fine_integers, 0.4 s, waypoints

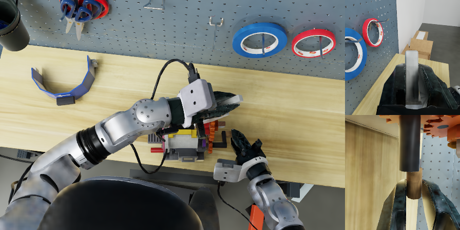R 249 -149 73, 76 45 -47, 49 7 87, 15. L 280 -111 245, 34 -92 -17, -94 -35 0, 13. Camera 105 -19 811, 23 3 -97, 14 -99 0
24910,-14921,7300,13753,19457,13088,1534,27997,-11107,24547,16116,-11177,13549,1282

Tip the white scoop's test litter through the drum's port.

24890,-14930,7283,13767,19464,13070,879,27618,-10063,24999,14993,-10369,14382,0
